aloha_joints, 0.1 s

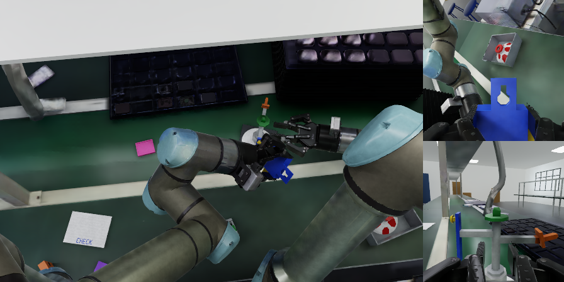R joints 46 -60 113 -67 -26 14, 519 -238 117, 32 94 -10, 94 -33 -1, 32. L joints 37 -82 126 -181 -116 -95, 364 -195 237, 4 -78 -62, -51 52 -69, 63. Camera 72 2 1024, 43 -5 -90, -11 -99 0
[0.640, -1.435, 2.198, -3.152, -2.025, -1.665, 0.72, 0.803, -1.054, 1.966, -1.170, -0.453, 0.249, 0.37]

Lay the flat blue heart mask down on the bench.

[0.622, -1.368, 2.139, -3.297, -2.090, -1.729, 0.60, 0.803, -1.054, 1.966, -1.170, -0.453, 0.249, 0.37]
